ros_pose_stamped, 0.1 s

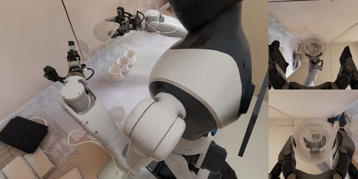R 517 -110 367, 61 79 0, 0 0 -100, 81. L 484 129 368, 79 -62 0, 0 0 100, 112. Camera -59 395 815, 38 -48 -79, -79 -62 0
right_pose: {position: {x: 0.5168, y: -0.1104, z: 0.3674}, orientation: {x: -0.670, y: 0.230, z: -0.229, w: 0.668}}
right_gripper: {position: 0.0806}
left_pose: {position: {x: 0.4844, y: 0.1291, z: 0.3683}, orientation: {x: 0.637, y: 0.308, z: 0.312, w: 0.635}}
left_gripper: {position: 0.1120}

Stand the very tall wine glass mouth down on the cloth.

right_pose: {position: {x: 0.5166, y: -0.1100, z: 0.3698}, orientation: {x: -0.669, y: 0.229, z: -0.230, w: 0.669}}
right_gripper: {position: 0.0608}
left_pose: {position: {x: 0.4848, y: 0.1282, z: 0.3680}, orientation: {x: 0.636, y: 0.309, z: 0.310, w: 0.635}}
left_gripper: {position: 0.1127}
